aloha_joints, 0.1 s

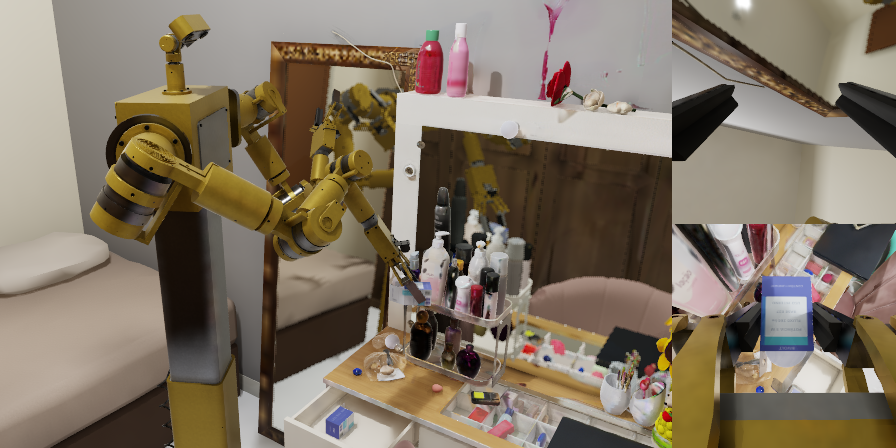R joints -34 96 43 -69 7 95 55, 551 -42 414, 56 2 -83, 5 -100 1, 46. L joints 60 80 -38 -88 128 126 96, 255 530 814, 0 78 63, -57 52 -64, 91. Camera 479 -1436 1104, -9 93 -34, 99 10 0
[1.046, 1.391, -0.670, -1.544, 2.236, 2.195, 1.675, 1.00, -0.588, 1.683, 0.757, -1.198, 0.115, 1.658, 0.956, 0.50]

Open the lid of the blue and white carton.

[1.187, 1.318, -0.546, -1.533, 2.194, 2.170, 1.792, 1.00, -0.588, 1.683, 0.757, -1.198, 0.115, 1.658, 0.956, 0.46]
